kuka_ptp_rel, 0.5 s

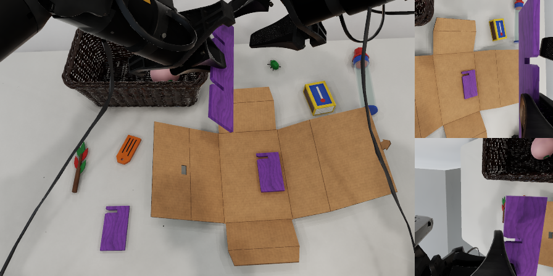R joints 19 99 -84 54 58 2, 370 -30 297, 21 79 -58, 0 -59 -81, 56. L joints -32 90 -83 -21 53 -28, 319 15 288, 29 -58 -76, -5 -81 59, 5. Camera 6 11 625, 50 4 -86, -1 -100 -5

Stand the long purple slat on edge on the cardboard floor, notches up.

R: PTP_REL {A1 -0.12, A2 -0.23, A3 -0.13, A4 -0.15, A5 0.41, A6 0.25}
R: GRIP(55.9)
L: PTP_REL {A1 -6.36, A2 -5.47, A3 10.14, A4 12.70, A5 -1.37, A6 -10.43}
L: GRIP(0.0)
